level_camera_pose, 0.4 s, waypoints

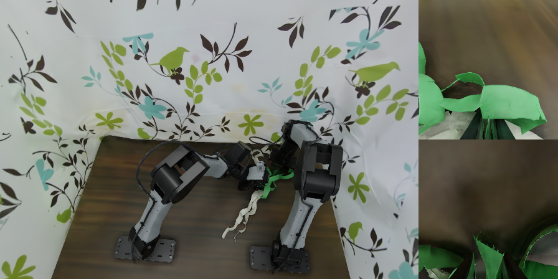R 290 876 419, -12 98 -18, 91 4 -41, 22. L 223 863 345, 82 51 -28, -31 -1 -95, 10. Camera 898, 1 84 55, 100 -2 0
R573719355488598482591504459022 L556716336582551472469499405010

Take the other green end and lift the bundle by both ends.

R573720354488598481591503458023 L556716336582551472469499405000
